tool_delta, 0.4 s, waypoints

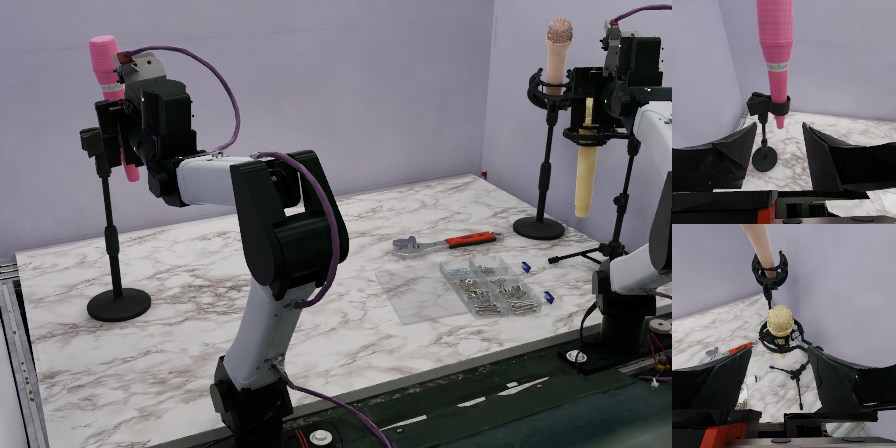R 467 356 1339, 5 16 99, 100 -3 -5, 84. L -309 334 1148, -48 -14 87, 88 -10 47, 68. Camera 671, 0 39 92, 100 0 0

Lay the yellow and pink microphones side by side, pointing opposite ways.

R520501497500508501499 L517501499500506499501
